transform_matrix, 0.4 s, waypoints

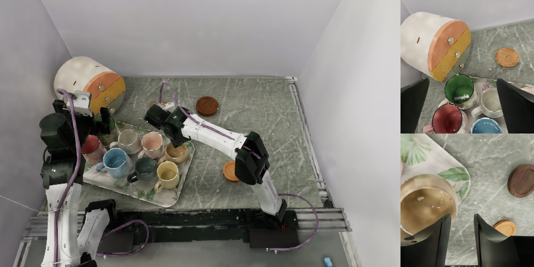R 291 31 138, 52 -7 -85, 38 -88 30, 30. L 283 320 332, 99 -5 -15, -8 -98 -16, 92. Camera -177 5 958, 51 -4 -86, -2 -100 4
right matrix: 0.767 0.375 0.521 0.291 0.475 -0.877 -0.068 0.031 0.431 0.300 -0.851 0.138; gripper: 0.030
left matrix: 0.140 -0.080 0.987 0.283 -0.175 -0.983 -0.055 0.320 0.975 -0.165 -0.151 0.332; gripper: 0.092

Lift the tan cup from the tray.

right matrix: 0.767 0.374 0.521 0.291 0.476 -0.877 -0.070 0.028 0.431 0.301 -0.851 0.085
left matrix: 0.139 -0.080 0.987 0.283 -0.174 -0.983 -0.056 0.319 0.975 -0.164 -0.150 0.333
